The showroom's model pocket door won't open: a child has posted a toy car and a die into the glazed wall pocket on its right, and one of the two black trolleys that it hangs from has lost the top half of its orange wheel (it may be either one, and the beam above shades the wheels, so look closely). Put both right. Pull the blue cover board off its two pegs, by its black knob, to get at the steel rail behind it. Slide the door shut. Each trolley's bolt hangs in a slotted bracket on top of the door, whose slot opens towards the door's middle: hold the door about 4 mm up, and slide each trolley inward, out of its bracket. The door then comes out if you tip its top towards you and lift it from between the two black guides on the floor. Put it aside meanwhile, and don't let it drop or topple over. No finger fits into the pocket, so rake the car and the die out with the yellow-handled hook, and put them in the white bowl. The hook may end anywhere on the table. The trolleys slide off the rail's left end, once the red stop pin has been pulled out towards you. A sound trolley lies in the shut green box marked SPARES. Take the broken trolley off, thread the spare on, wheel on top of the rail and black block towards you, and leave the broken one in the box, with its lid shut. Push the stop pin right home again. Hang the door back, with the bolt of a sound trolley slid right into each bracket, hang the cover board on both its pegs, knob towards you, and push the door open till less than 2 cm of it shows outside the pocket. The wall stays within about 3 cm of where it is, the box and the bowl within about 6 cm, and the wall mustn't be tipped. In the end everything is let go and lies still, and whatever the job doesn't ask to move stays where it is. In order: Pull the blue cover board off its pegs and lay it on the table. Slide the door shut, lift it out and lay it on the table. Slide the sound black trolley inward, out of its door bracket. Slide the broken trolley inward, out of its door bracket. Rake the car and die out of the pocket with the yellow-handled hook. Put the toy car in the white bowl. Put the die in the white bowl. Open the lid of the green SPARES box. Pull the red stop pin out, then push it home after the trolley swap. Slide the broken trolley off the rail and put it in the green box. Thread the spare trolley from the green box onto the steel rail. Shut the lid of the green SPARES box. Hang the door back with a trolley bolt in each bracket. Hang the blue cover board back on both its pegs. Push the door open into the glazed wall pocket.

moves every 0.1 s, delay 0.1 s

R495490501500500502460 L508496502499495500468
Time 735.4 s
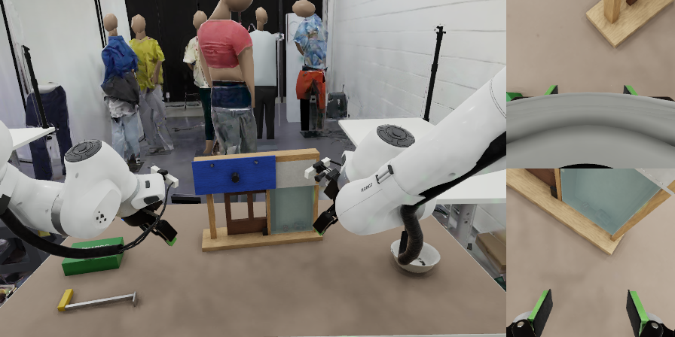C522 R545618439479583551578482561087e595513313 L434622438517586548584513447088e391512315

R491479502500501503460 L515491504497491500468
R487470502499501504460 L521487506496489500472
R486468502498501504465 L520487508496488500482
R487473503498500504475 L517490506496489500491
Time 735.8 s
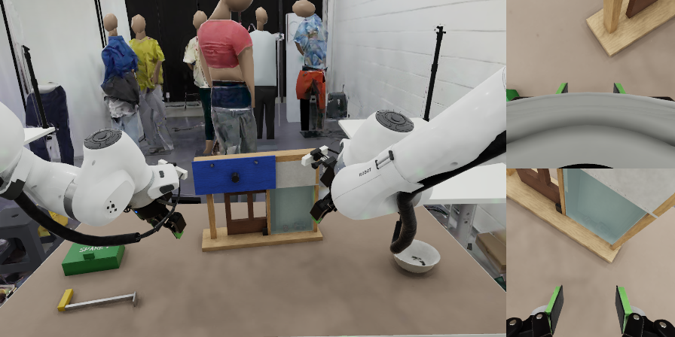C522 R541609440476582551579486559060e597514310 L441618440512588546590510458061e394512315

R487473503499500504484 L518490506496489500500
R487470503499500505493 L519489507496489500500
R486470502499501505500 L519489507497489500500
R487470502499501504500 L519489506496489500500
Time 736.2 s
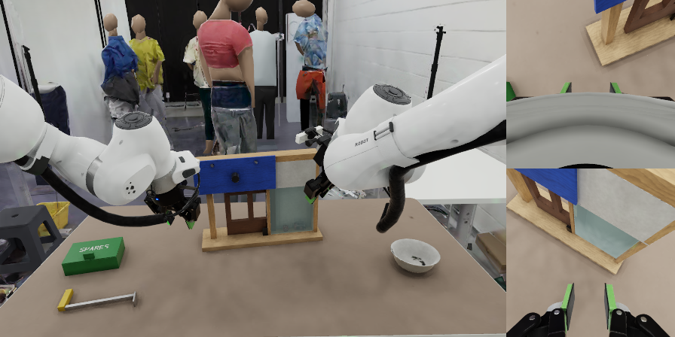C522 R535597442471581551580492559039e599514308 L449614442505590542596507473056e398512317

R487471503499501504500 L518489506496488500500
R487472502499500504500 L519489506496489500500
R489475502499500504500 L522487508498488500500
R490477501499500504500 L525485508498486500500
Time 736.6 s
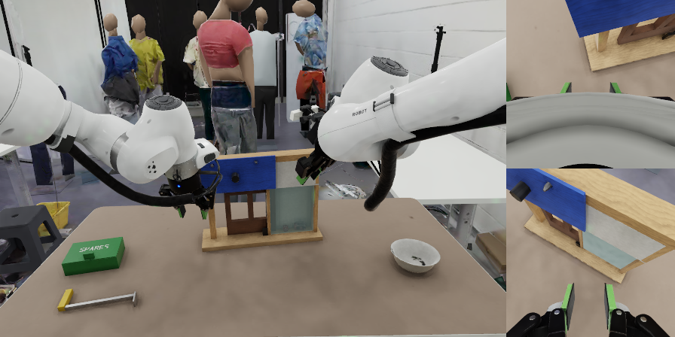C522 R530585443467580550581497558039e600514307 L457609444500593538599505489056e400513322

R493486500 L525484506506490500500
R498496499 L520487504514494501500
R501503499 L513492500519497500500
L511493499519498501500
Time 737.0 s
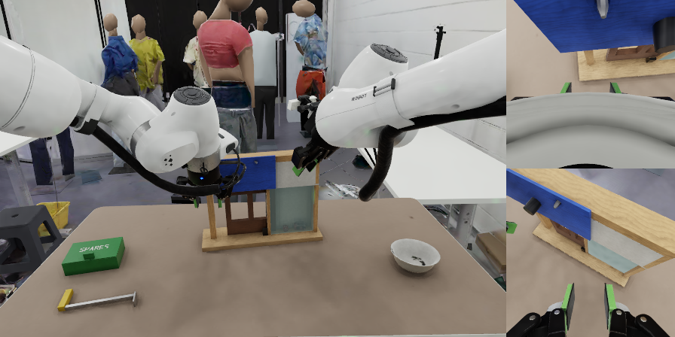C522 R528580443465579549581500558039e600514306 L467603446495587549600505502056e402513325

L509492502519499500500
L510492501520499500500
L511492500520499500500
L511491500520499501500
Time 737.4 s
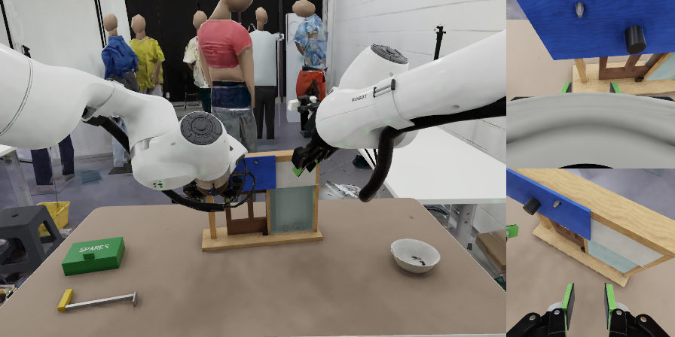C522 R528580443465579550581500558039e600514306 L472600446494570571600504505056e403513320

L512491501520499501500
L511491501520499500500
L512492501520499500500
L511492501519499500500
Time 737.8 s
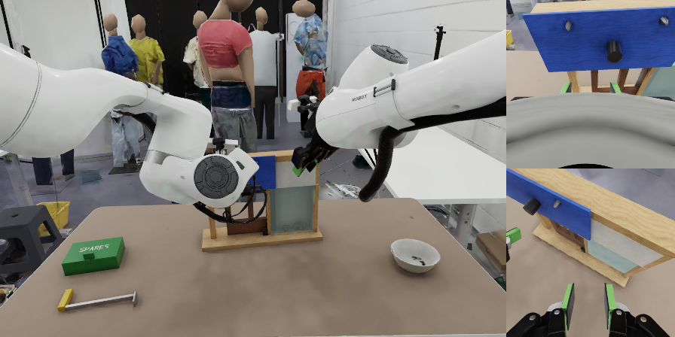C522 R528580443465579550581500558039e600514306 L477596446492547588600503507056e406513318

L512492501519499500500
L513492501519500500500
L512492500519500500500
L511493500519499500500
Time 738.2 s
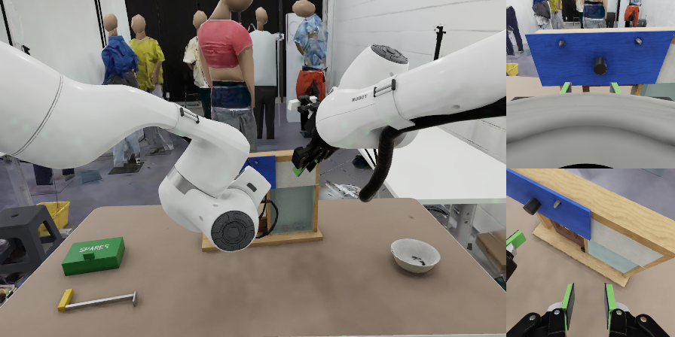C522 R528580443465579550581500558039e600514306 L482592446491521597600502509056e407514324

L509494506515499500500
L507497512511500500500
L502497519505500500500
L500498518
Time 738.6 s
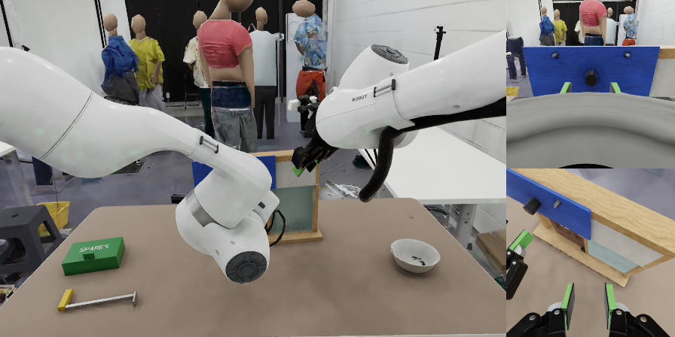C522 R528580443465579550581500558039e600514306 L485590449490502599600500510056e408516336

L501498510
L501499508
L500500508
L499500508
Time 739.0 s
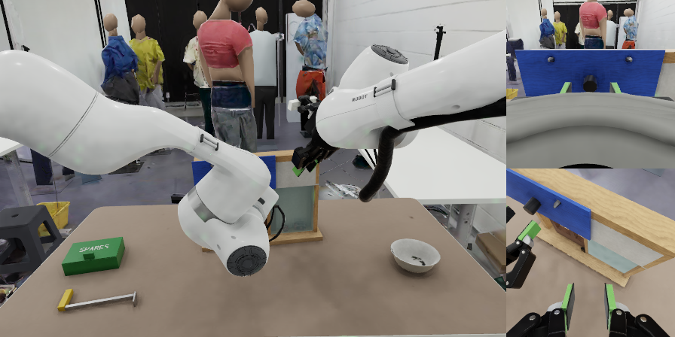C522 R528580443465579550581500558039e600514306 L485589453490501599600500510056e407517341

L500500507
L501500506
L500500505
L499501506
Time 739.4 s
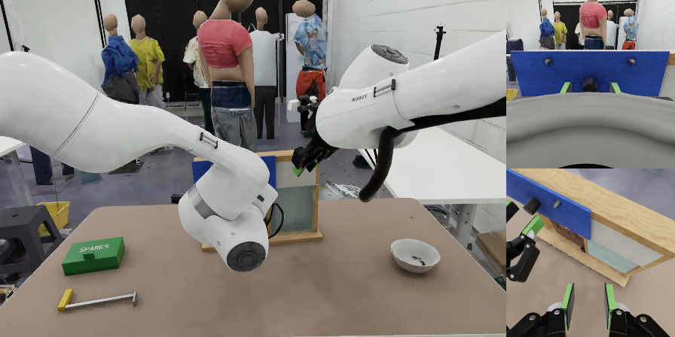C522 R528580443465579550581500558039e600514306 L484589456490501599599500510056e407518343

L500499506
L500499508
L500500509
L500501506
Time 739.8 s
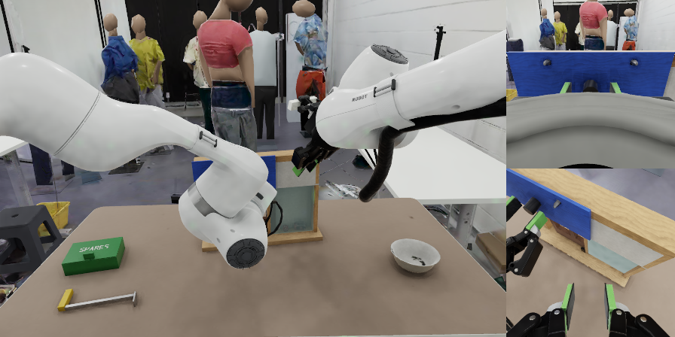C522 R528580443465579550581500558039e600514306 L484589458490501599599500510056e407518344

L501500502
hold
hold
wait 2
L500500500501500500460
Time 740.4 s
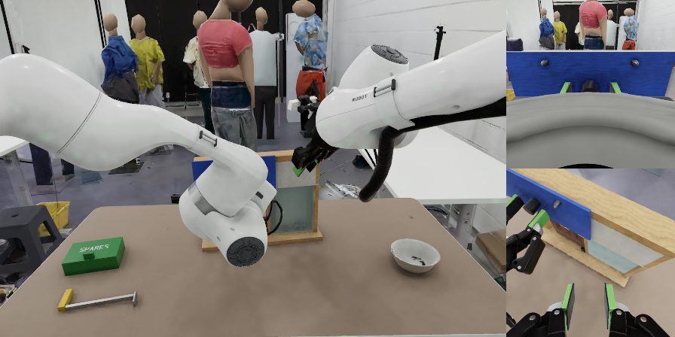C522 R528580443465579550581500558039e600514306 L484589459490501599600500510056e407518345

L500500500501500500460
L500501500501500500460
L500501500500500500460
L499500500500500500466
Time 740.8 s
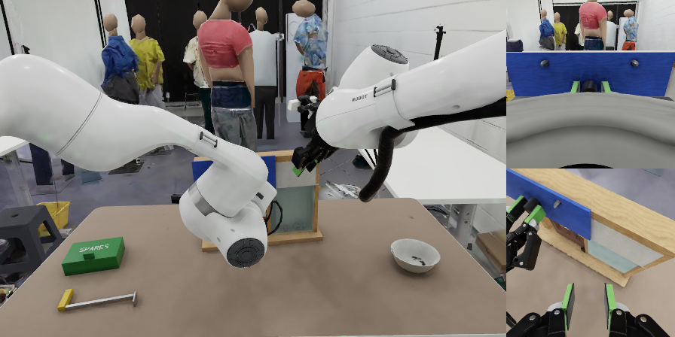C522 R528580443465579550581500558039e600514306 L484589459490500600600500510029e407519345

L499500500500500500476
L500500500500500500480
L500500500500500500480
L500500500500500500480
hold
L501500492
L502500485
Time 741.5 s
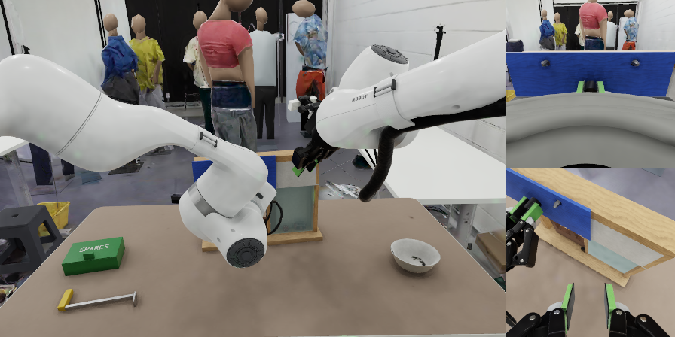C522 R528580443465579550581500558039e600514306 L484589459490500599599500510021e407518345

R502505503502502496500 L502500480
R505510505504504492500 L501500482
R508518509506506487500 L496499482
R509521511507507485500 L494499479
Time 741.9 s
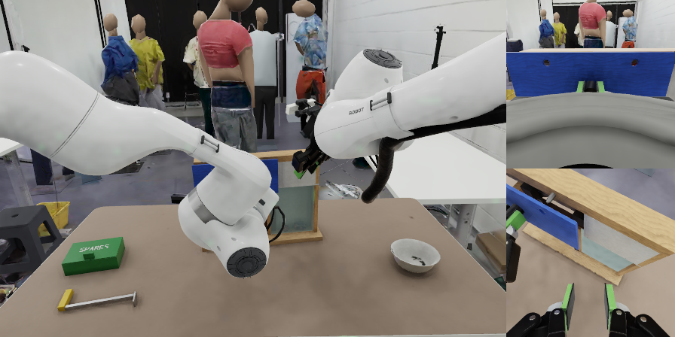C522 R529583444472580554583491556039e597514306 L485590452490501600600500510021e407517339

R509521513508507483500 L492503478496500499490
R507520512508505483500 L489506483491499498490
R501516509507501483500 L485510490486499498490
R496512508507496484500 L483512493484500499490
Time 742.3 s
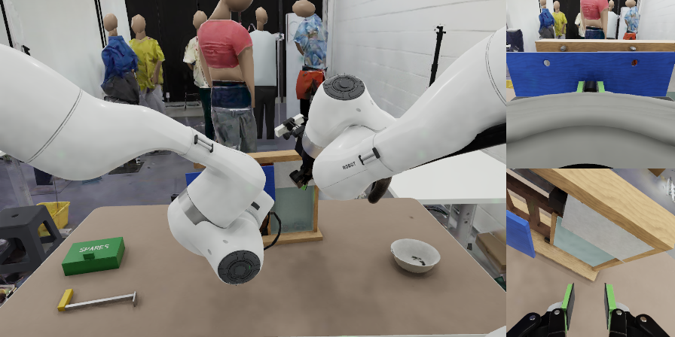C522 R532592448495577563581466548039e589514308 L481592444490510599599499510021e407514327

R490507505506493485500 L481514493482500498490
R489507504505492485500 L481514492482499498490
R487506504504492485500 L483514491482499498490
R487506504505492485500 L483515491481500498490
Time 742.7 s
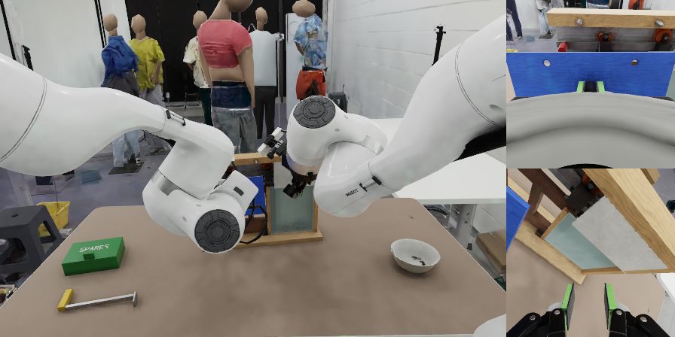C522 R528595449505572569564444553039e584514311 L474598441491535593599498511021e406513315

R488506505505491485500 L482514492481500498490
R488507504505491485500 L481513492482500498490
R487506504505491486500 L482515490482500499490
R486505504505491486500 L483515490481500499490
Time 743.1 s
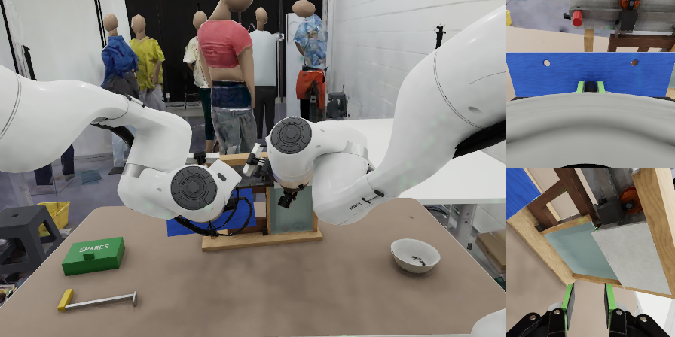C522 R523598450510565575541428557039e582515315 L467605438492559580599497511021e403513310

R487506504505491485500 L482516493481500499490
R487506505505491485500 L481518494481500498490
R487506504505491486500 L481521496480501498490
R488505504505491486500 L481521498480501499490
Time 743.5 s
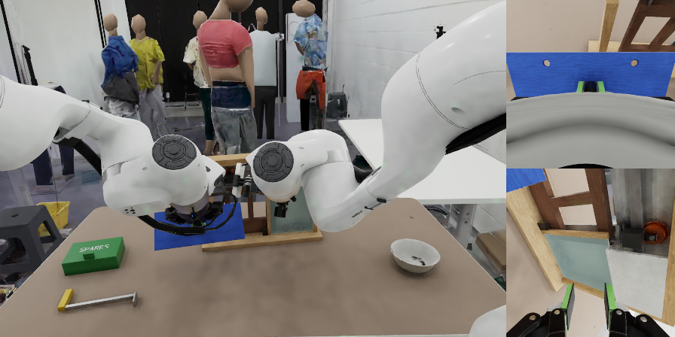C522 R517601450512557581515418556039e581515320 L459612435494579561599498512021e399512312

R487505504505491486500 L480521499481501499490
R486506504505491486500 L481520499481502499490
R486506504505491485500 L481520499481502498490
R486505504505491485500 L481520499481501498490
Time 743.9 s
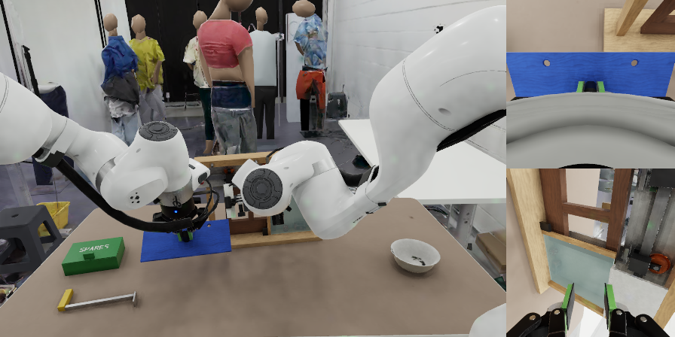C522 R512603451512550586492414551039e581515326 L451620434496591541599499512021e396512318

R485504504505491486500 L482521499481501498490
R486505504505490486500 L482520500481502499490
R486506503505490486500 L485517501484502499490
R486506503505491486500 L488514500486501499490
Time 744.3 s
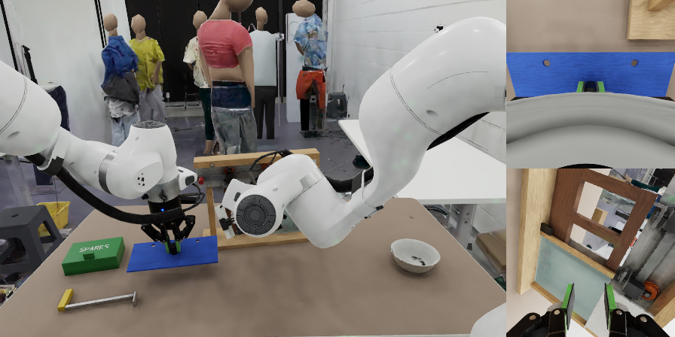C522 R507606451509541591465416542039e581516334 L442629434499599514599500511021e397513328

R488504504505491485500 L493513499491501499490
R489504505505492485500 L496514500494501499490
R492503507504493485500 L499513499
R492503508504493485500 L500511500
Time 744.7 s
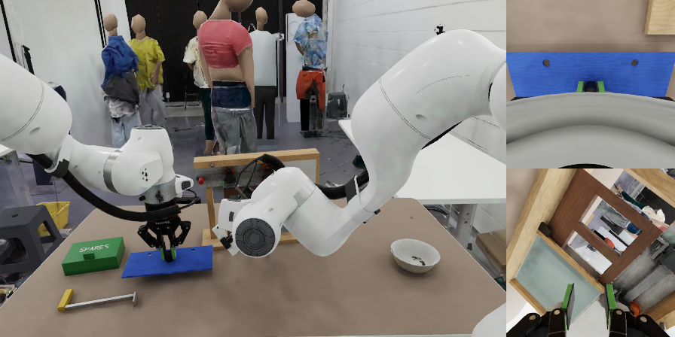C522 R502608452505533594438427529039e581518341 L438636434500600500599500510021e398514336

R493501509504493484500 L500508500
R495501509505494484500 L500509499
R494502508505494484500 L500508500
R494502508504494484500 L501507500
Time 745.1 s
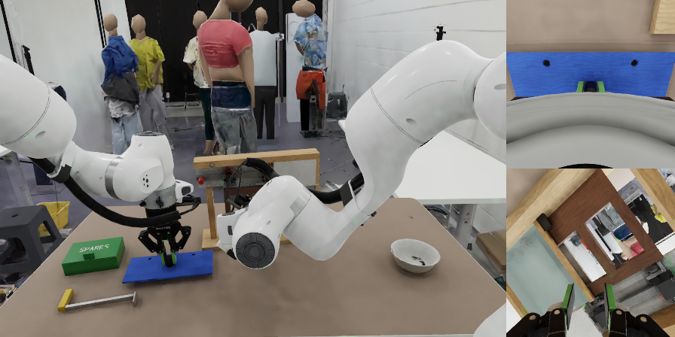C522 R499610455503526597419443517039e580520346 L438639434500600499599500510021e399515338

R495502508504494484500 L500507500
R494501508504494484500 L500508499
R494502508504493485500 L500506500
R494502509504493485500 L500502500
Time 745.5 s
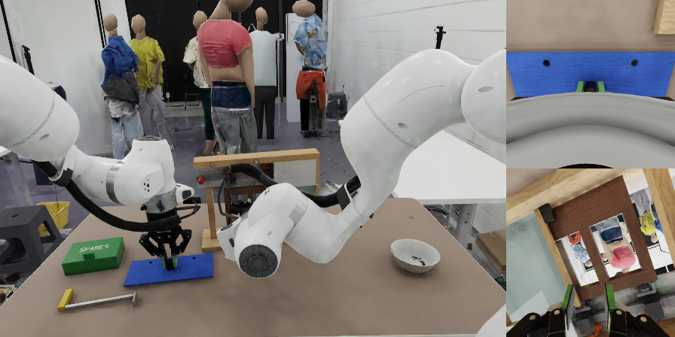C522 R497611457499521598406465506039e580522350 L438642434500600499599500510021e399515340

R494502509505493484500
R493503508505494484500
R494502508504495486500
R495501508503495488500
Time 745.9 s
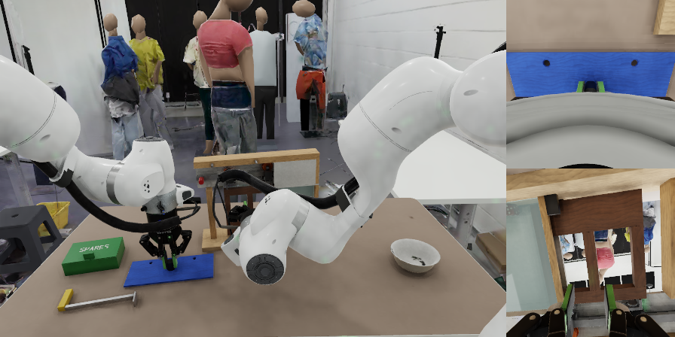C522 R495612459494515599401489495039e579523354 L438642434500600500599500510021e399516340

R496501512502497493500
R496502516501498497500
R496502516
R497501514
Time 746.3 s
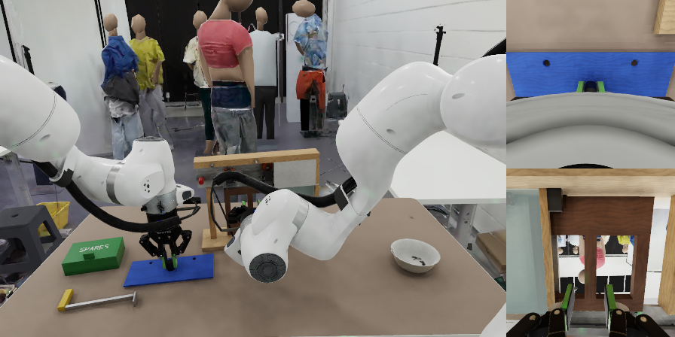C522 R494613464491514599400500491039e579525357 L438642434500600499600500510021e399516340

R498499507
R498500507
R498500507
R498500507
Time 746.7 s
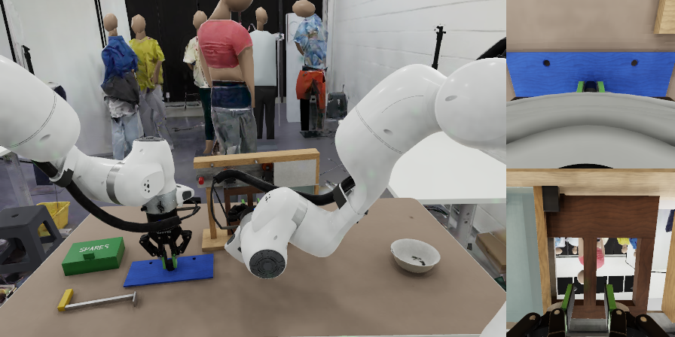C522 R494613467491514599400500491039e579526359 L438642434500600499600500510021e399516340

R498500507
R498500507
R498501509
R498501509
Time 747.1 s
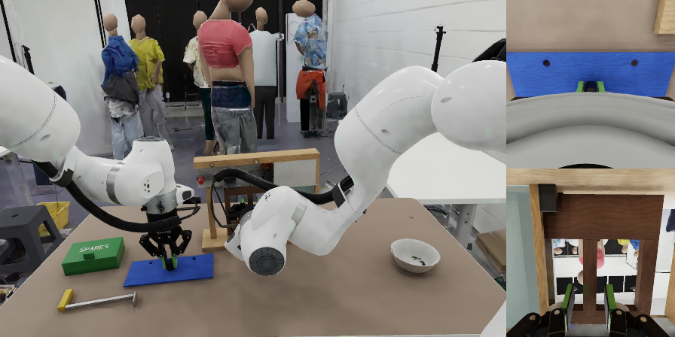C522 R494614469491514599400500491039e579527360 L438642434500600499600500510021e399516340

R499500506
R499499503
R499499502
R499499502
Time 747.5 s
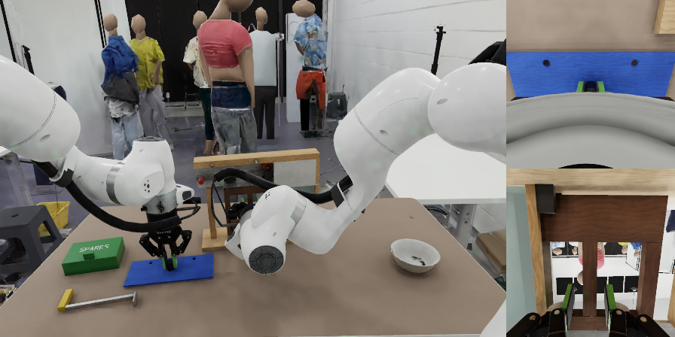C522 R494614471491514599400500491039e579528362 L438642434500600499600500510021e399516340

R499499502
hold
hold
hold
hold
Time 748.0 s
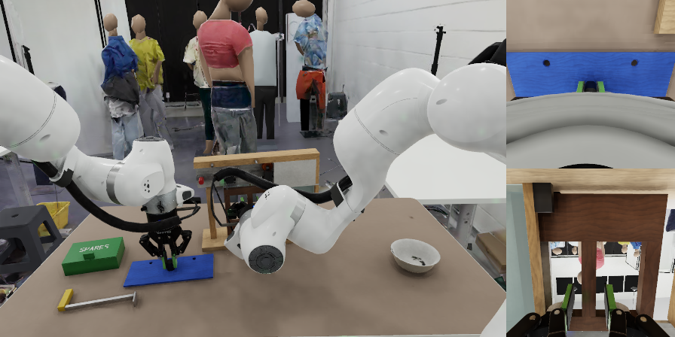C522 R493614471491514599400499491039e579528362 L438642434500600499600500510021e399516340

hold
R500500500500500500460 L500500500500500500514
R500500500500500500460 L500500500500500500514
R500500500500500500464 L500500500500500500514
R500500500500500499473 L500500500500500500506
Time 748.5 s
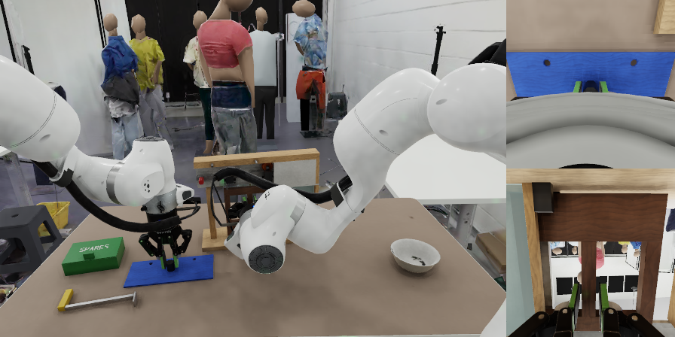C522 R493614471491514599400499491021e579528362 L438642434500600499600500510032e399515340

R500500500500500499483 L500488499
R500500500500500500483 L500475499
R500500500500500500483 L503464500502499500500
L505464501504499500500
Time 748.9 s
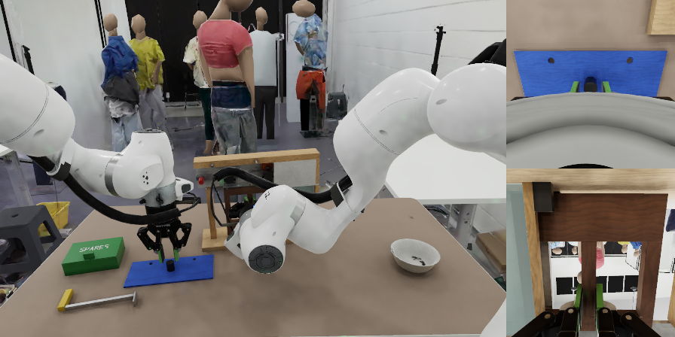C522 R493614471491514599400500491017e579528362 L438635434500600500600500510035e398515336

L506474501504499500500
R496500500 L508476503507499500500
R491500499 L513473506511498500500
R490500499 L513475504511498501500
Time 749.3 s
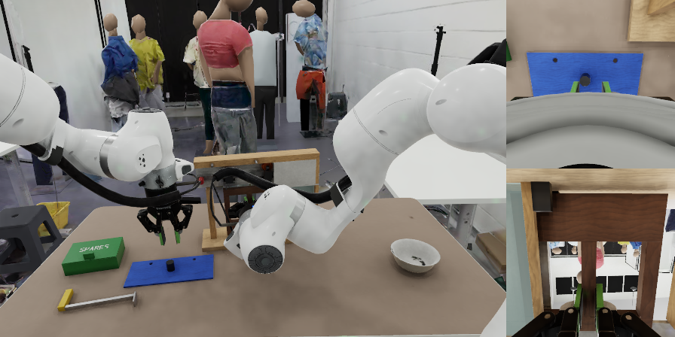C522 R492614471490514599400500490017e578528362 L441622436500600509599499511035e397513329

R492500499 L512475503511498501500
R494500500 L512474507513498500500
R494500500 L512474506512498500500
R494500500 L514476504512498501500
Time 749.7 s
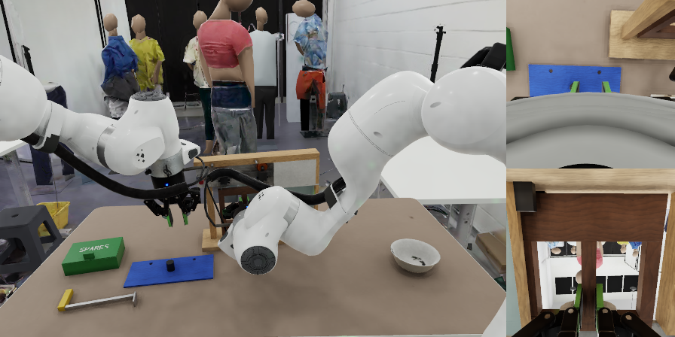C522 R489614471490514599400500490017e577530363 L447610439499596527599497513035e395512321

R495500500 L517475509513499501500
R496500500 L515480508511499501500
R496500500 L515484510510500501500
R495500499 L519485515512501501500
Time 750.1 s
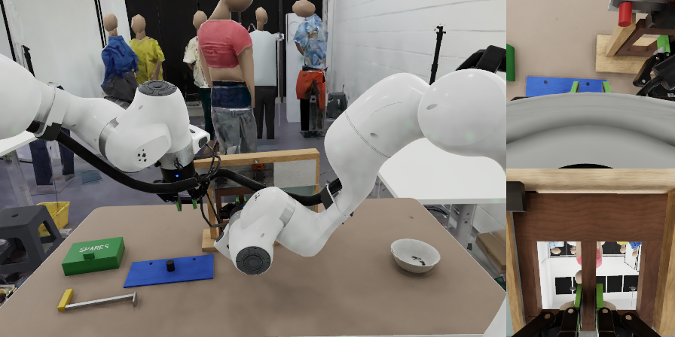C522 R487614470490514599400500490017e576530364 L453600442497590542599497514035e396512316

R496498500 L527488517513502501500
R497496500 L527492518512502502500
R500496500 L526494519511502502500
R500497500 L526494519511503502500
